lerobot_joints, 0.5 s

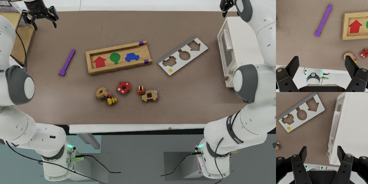R joints 0 -1 -4 -88 -1 81 -9, 520 -452 383, -10 0 -100, 12 -99 -1, 67. L joints -13 -3 8 -97 -2 85 -7, 500 419 328, -17 -4 -98, 13 -99 2, 88. Camera -241 -13 1200, 42 0 -91, -1 -100 0
{"right_j1.pos": -0.4, "right_j2.pos": -1.5, "right_j3.pos": -3.7, "right_j4.pos": -87.6, "right_j5.pos": -1.4, "right_j6.pos": 81.4, "right_j7.pos": -9.3, "right_grip.pos": 77, "left_j1.pos": -13.1, "left_j2.pos": -3.2, "left_j3.pos": 7.6, "left_j4.pos": -97.1, "left_j5.pos": -2.4, "left_j6.pos": 85.5, "left_j7.pos": -7.2, "left_grip.pos": 100}

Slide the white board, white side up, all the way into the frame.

{"right_j1.pos": 0.1, "right_j2.pos": -1.3, "right_j3.pos": -3.7, "right_j4.pos": -98.3, "right_j5.pos": 4.3, "right_j6.pos": 93.0, "right_j7.pos": -15.8, "right_grip.pos": 77, "left_j1.pos": -13.1, "left_j2.pos": -3.2, "left_j3.pos": 7.6, "left_j4.pos": -97.1, "left_j5.pos": -2.4, "left_j6.pos": 85.5, "left_j7.pos": -7.2, "left_grip.pos": 100}
